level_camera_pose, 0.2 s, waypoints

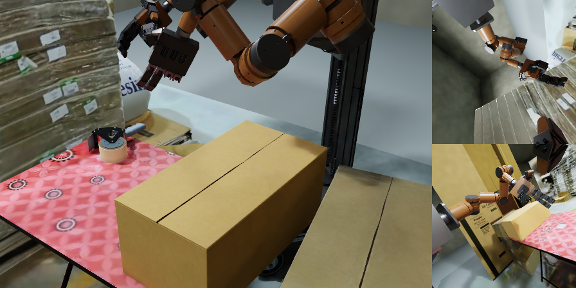R -264 569 1946, 34 2 -94, 31 -95 10, 150, tips -93 -45 167, -185 -207 111, -161 -230 107, -37 -90 42, -19 -109 35. L -207 520 1619, -29 -17 94, 16 96 22, 151, tips -96 46 167, -185 209 111, -161 232 108, -37 91 42, -18 109 35. Base. Camera 946, 0 49 87, 100 0 0
R434642736534502406531405510150t500500500i500500500m500500500r500500500l500500500 L448630655471483594516596522151t500500500i500500500m500500500r500500500l500500500 B500500500

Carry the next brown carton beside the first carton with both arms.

Ri500500499 L448630655471484594516596522151m500500499l500500499 B503492488
